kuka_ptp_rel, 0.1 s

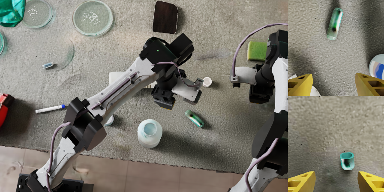R joints -9 123 102 -75 1 -95, 387 -343 74, -9 1 -100, 99 -6 -9, 49. L joints -41 139 137 -84 22 66, 323 -83 117, -19 -33 -92, -94 33 8, 51. Camera 53 -19 1049, 27 3 -96, 12 -99 0

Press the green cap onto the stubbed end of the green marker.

R: PTP_REL {A1 -0.71, A2 0.45, A3 -1.11, A4 1.83, A5 -0.33, A6 -1.73}
R: GRIP(50.3)
L: PTP_REL {A1 -1.44, A2 1.49, A3 -0.84, A4 2.72, A5 0.19, A6 0.88}
L: GRIP(50.8)
